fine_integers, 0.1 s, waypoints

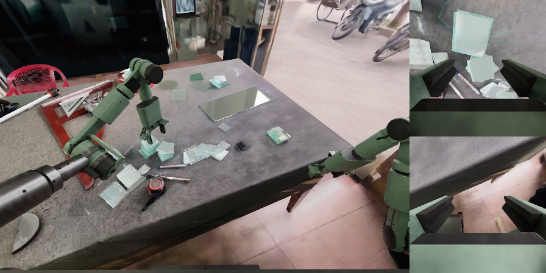R 496 -458 83, 26 0 -97, -2 -100 0, 75. L 689 222 102, 0 1 -100, 83 -56 0, 71. Base. Camera 106 0 679, 71 0 -70, 0 -100 0
49626,-45798,8276,31139,-246,4125,7540,68922,22205,10176,-27742,-14669,-79,7149,0,0,0

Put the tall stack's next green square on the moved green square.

49602,-45851,8260,31137,-263,4118,7540,70113,25293,10358,-28786,-12532,-104,7312,0,0,0
